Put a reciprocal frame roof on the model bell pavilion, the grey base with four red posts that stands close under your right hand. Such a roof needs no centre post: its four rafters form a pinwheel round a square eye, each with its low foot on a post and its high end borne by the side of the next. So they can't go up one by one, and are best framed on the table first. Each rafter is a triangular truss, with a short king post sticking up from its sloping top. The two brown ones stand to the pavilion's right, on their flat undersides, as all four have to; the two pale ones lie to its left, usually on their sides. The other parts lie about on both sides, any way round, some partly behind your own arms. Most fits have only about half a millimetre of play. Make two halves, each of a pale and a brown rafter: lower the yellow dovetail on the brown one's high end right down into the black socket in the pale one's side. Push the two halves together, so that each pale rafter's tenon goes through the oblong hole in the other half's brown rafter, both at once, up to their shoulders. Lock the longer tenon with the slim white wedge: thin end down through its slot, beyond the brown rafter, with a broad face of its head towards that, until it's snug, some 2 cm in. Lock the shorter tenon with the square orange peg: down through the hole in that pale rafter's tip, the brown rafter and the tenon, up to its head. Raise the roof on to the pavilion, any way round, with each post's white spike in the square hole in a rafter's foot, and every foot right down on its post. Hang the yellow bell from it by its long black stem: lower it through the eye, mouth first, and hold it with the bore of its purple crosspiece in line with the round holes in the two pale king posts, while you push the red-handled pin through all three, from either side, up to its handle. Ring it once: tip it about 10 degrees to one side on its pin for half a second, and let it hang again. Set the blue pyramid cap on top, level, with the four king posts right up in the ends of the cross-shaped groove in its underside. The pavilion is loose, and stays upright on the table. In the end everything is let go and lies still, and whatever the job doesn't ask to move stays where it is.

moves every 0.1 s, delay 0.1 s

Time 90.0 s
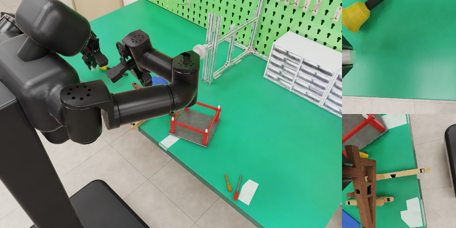C546 R476717497519597514439500579014e512646417 L395754578483597520423500436020e340666522

R473540510499490500490
R484538504499495500490
R494524500
R496510498
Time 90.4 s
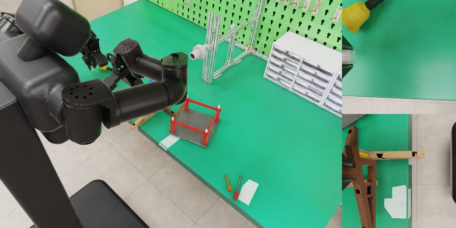C546 R467731502518597517430501571014e506651425 L395754578483597520423500436020e340666522

R498502499
R498501499
R499501499
R499501500
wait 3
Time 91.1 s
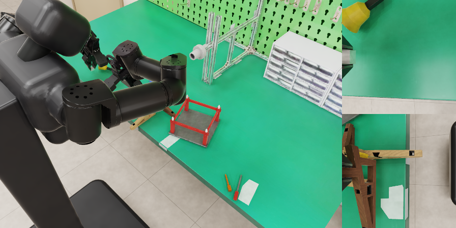C546 R467732502518597517430501571014e505651425 L395754578483597520423500436020e340666522

hold
R505503504
R510504508
R509503506
R506504504
R505506503
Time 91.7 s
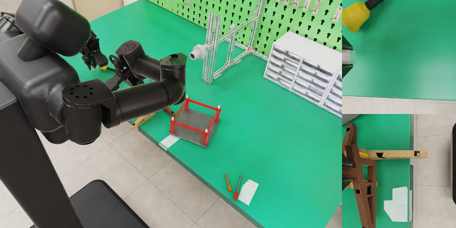C546 R470733504518597517430501571014e505652425 L395754578483597520423500436020e340666522

R504505502e499509498
R502505500e500511497
R500507499
R502506499
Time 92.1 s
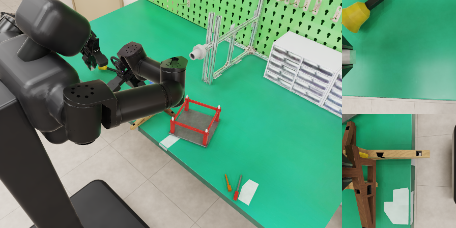C546 R471736505518597517429501571014e504654425 L395754578483597520423500436020e340666522

R503506499
R504507498
R504506497
R503503498
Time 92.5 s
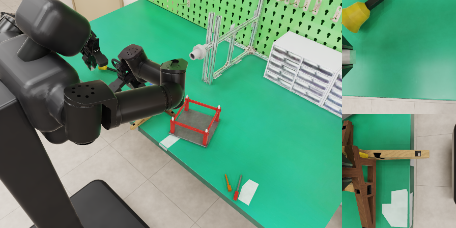C546 R471738504518597517429501571014e504656425 L395754578483597520423500436020e340666522

R501500500e501505497
Re500505498
hold
hold
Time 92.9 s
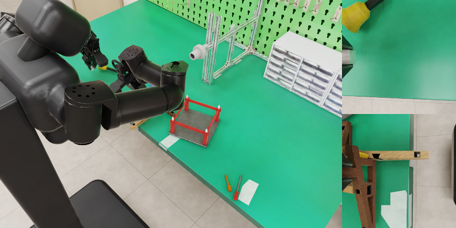C546 R471739504518597516429501571014e504657424 L395754578483597520423500436020e340666522

hold
R502501500
R502502499
R501503499
R501504500
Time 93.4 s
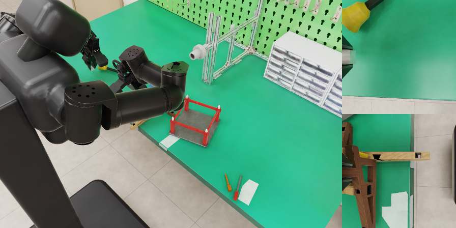C546 R472739504518597517430501571014e504657424 L395754578483597520423500436020e340666522

R501504501
R501503501
R500500500
hold
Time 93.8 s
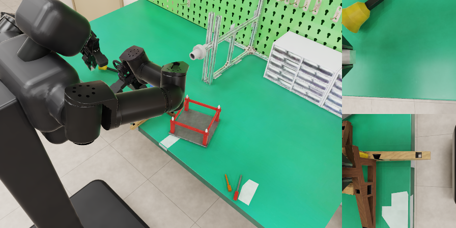C546 R472739504518597517430501571014e504657424 L395754578483597520423500436020e340666522

hold
hold
R499497500
R499493500
R497492501
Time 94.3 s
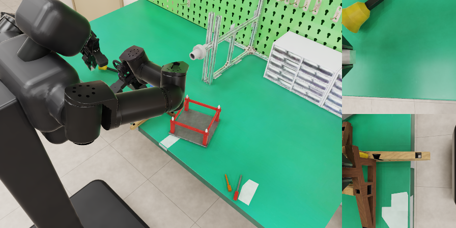C546 R472739504518597516430501571014e504657424 L395754578483597520423500436020e340666522

R497492502
R498498501
R499503500
R500505499e499509497
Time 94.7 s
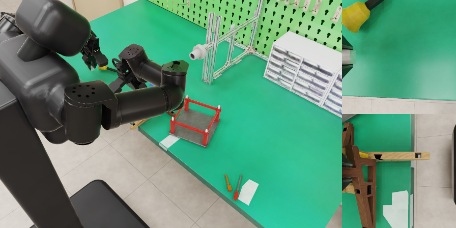C546 R472737504518597517430501571014e504657424 L395754578483597520423500436020e340666522

R500504499e499508497
R499502499
hold
hold
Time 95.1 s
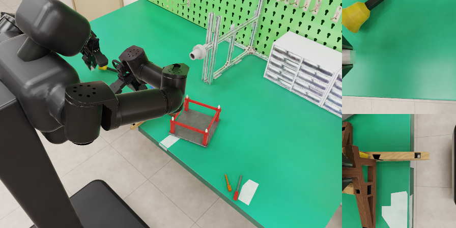C546 R472739504518597516430501571014e504659423 L395754578483597520423500436020e340666522

R495497498
R492496496
R492496496
R494498496
R494499496
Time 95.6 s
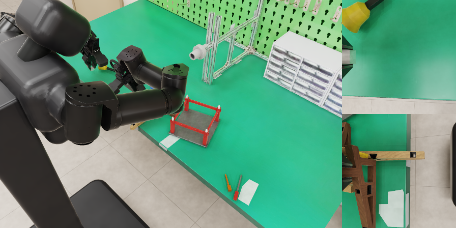C546 R469737502518597516430501571014e504659423 L395754578483597520423500436020e340666522

R495500496501500500490
R498503497e500508496
R501506497
R500507498
